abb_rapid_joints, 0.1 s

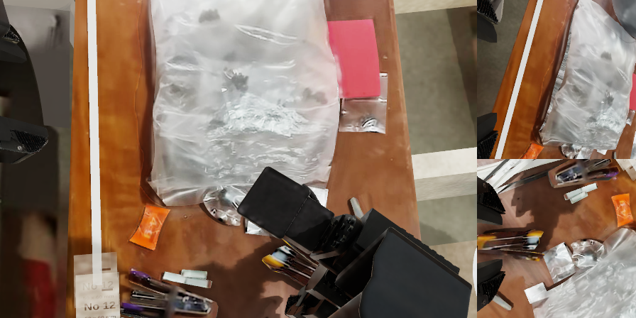R joints -18 -26 57 -117 37 89 62, 310 -94 40, 9 17 -98, 89 -45 0, 45. L joints -24 48 -34 -98 6 42 -54, 463 227 91, 22 -47 -85, -91 -42 0, 82. Camera 187 -21 917, 27 3 -96, 11 -99 0
T_ROB_R: MoveAbsJ [-17.7,-25.6,56.7,-117.5,36.8,89.2,61.7], vmax, fine, tool0;
T_ROB_R: g_MoveTo 45.2;
T_ROB_L: MoveAbsJ [-23.8,47.6,-34.1,-98.1,6.3,42.1,-53.6], vmax, fine, tool0;
T_ROB_L: g_MoveTo 82.4;

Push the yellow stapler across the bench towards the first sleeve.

T_ROB_R: MoveAbsJ [-17.4,-24.8,55.9,-116.2,36.8,88.3,61.4], vmax, fine, tool0;
T_ROB_R: g_MoveTo 45.1;
